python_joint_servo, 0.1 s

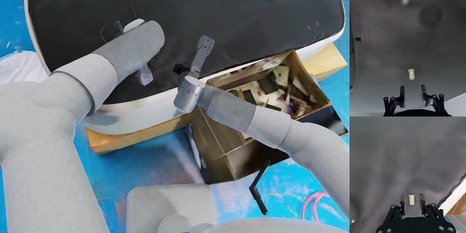R joints 53 1 -81 -61 95 -8 -70, 589 -2 813, 75 -18 -64, -34 -93 -14, 26. L joints -78 22 104 -54 40 3 -57, 659 258 849, 56 34 -76, -61 79 -9, 28. Camera 154 193 1486, 33 -19 -92, -8 -98 17
right.servo_j([0.925, 0.010, -1.409, -1.060, 1.654, -0.146, -1.220])
right.gripper.move(0.026)
left.servo_j([-1.362, 0.380, 1.818, -0.934, 0.699, 0.053, -0.997])
left.gripper.move(0.028)

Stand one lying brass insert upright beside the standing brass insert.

right.servo_j([0.934, 0.114, -1.373, -1.216, 1.687, -0.128, -1.267])
left.servo_j([-1.359, 0.382, 1.766, -0.959, 0.636, 0.101, -1.023])
